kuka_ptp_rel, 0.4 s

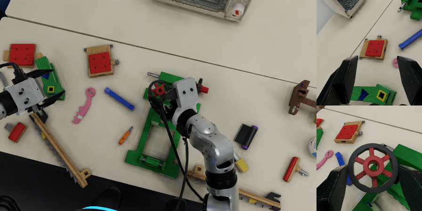R joints -50 -18 7 -3 53 64 1, 363 5 89, 56 70 -45, 60 -71 -36, 55. L joints -10 72 26 -11 -27 25 -55, 313 241 159, 71 -51 -49, -71 -56 -43, 48. Camera 143 -40 808, 25 6 -97, 23 -97 0

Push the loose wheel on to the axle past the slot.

R: PTP_REL {A1 8.79, A2 -7.99, A3 -2.42, A4 -14.59, A5 5.21, A6 3.74, A7 5.76}
R: GRIP(14.2)
L: PTP_REL {A1 -3.09, A2 -0.90, A3 -7.86, A4 -1.63, A5 9.88, A6 -12.47, A7 4.81}
L: GRIP(48.1)
